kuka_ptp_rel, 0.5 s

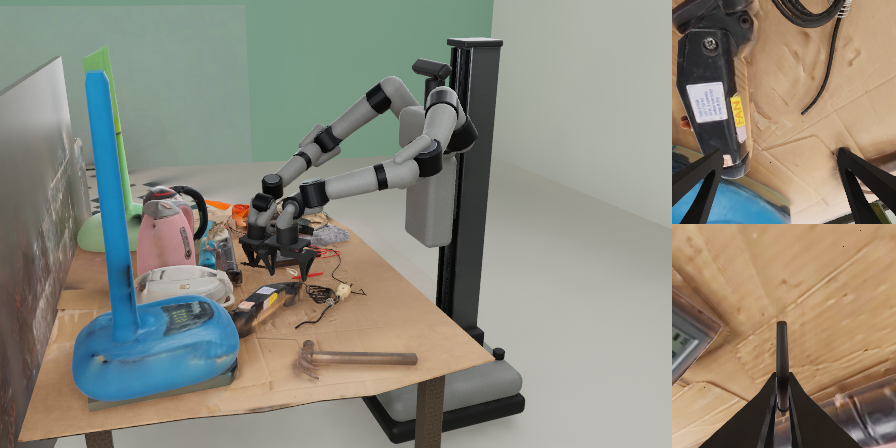R joints -48 20 -58 -71 -46 -5 -72, 533 -80 28, 11 -9 -99, 69 72 1, 8. L joints -57 44 -51 -70 -26 -32 -76, 519 263 136, 0 0 -100, -71 70 0, 89. Camera 914 1700 813, -32 -88 -34, -94 34 0

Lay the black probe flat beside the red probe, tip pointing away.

R: PTP_REL {A1 -2.58, A2 3.08, A3 -1.00, A4 -5.55, A5 3.22, A6 2.08, A7 -2.54}
R: GRIP(0.0)
L: GRIP(89.6)
